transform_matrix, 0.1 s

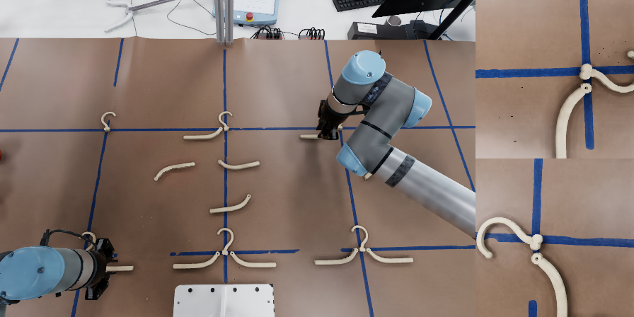R 561 -322 48, 0 -1 -100, -100 -3 0, 25. L 177 294 47, 0 1 -100, 100 -5 0, 25. Camera 190 -22 798, 36 -3 -93, -3 -100 2
right matrix: 0.031 -1.000 0.001 0.561 -1.000 -0.031 -0.005 -0.322 0.005 0.000 -1.000 0.048; gripper: 0.025
left matrix: 0.046 0.999 -0.001 0.177 0.999 -0.046 0.005 0.294 0.005 -0.002 -1.000 0.047; gripper: 0.025

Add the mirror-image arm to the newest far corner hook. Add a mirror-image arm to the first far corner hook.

right matrix: 0.056 -0.998 0.001 0.540 -0.998 -0.056 -0.005 -0.355 0.005 0.000 -1.000 0.100
left matrix: 0.046 0.999 -0.001 0.221 0.999 -0.046 0.003 0.240 0.003 -0.001 -1.000 0.098; gripper: 0.026
